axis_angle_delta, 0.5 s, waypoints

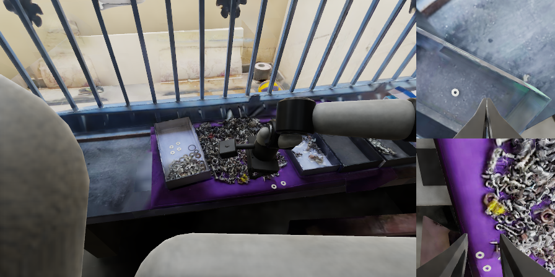R 394 -61 72, 5 11 -99, 100 -1 5, 32. L 387 491 116, 36 -8 -93, -41 -91 -8, 0. Base. Camera 62 61 549, 69 1 -72, 2 -100 1

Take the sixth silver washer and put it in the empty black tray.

right position: -0.2 -5.5 -0.9; rotation: -0.97 0.23 -0.04 5.7; gripper: 3.2
left position: 0.2 3.3 -0.1; rotation: 0.95 0.13 -0.27 12.5; gripper: 0.0
base: 0.0 0.0 0.0
